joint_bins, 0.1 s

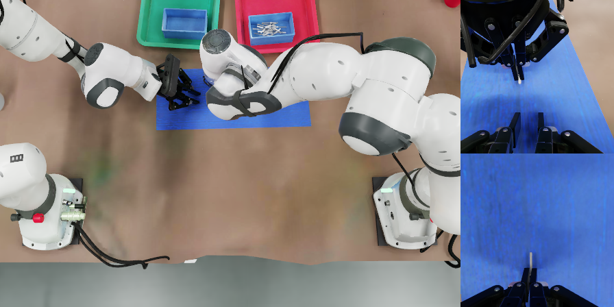R joints 67 38 -8 -107 8 144 144, 325 20 16, 0 0 -100, -100 -1 0, 5. L joints 16 51 -42 -144 46 196 40, 314 103 17, -7 -69 -72, -99 11 0, 24. Camera -158 -23 1257, 23 1 -97, 0 -100 -1

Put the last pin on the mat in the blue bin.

129 122 127 124 127 126 129 0 128 128 128 128 128 128 128 71
